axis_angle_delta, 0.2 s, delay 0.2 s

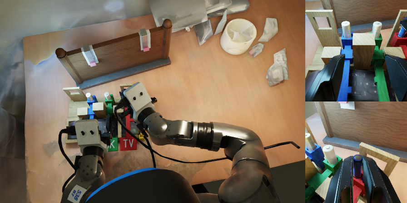R 346 -38 88, 91 26 -33, 26 -96 -6, 10. L 306 53 84, 86 -32 -40, -34 -94 1, 50. Camera 90 -14 687, 32 -14 -94, -40 -92 0

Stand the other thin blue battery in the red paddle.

right position: 0.0 0.1 0.0; rotation: 0.83 -0.52 0.21 0.2; gripper: 2.5
left position: 0.0 0.0 0.0; gripper: 5.0
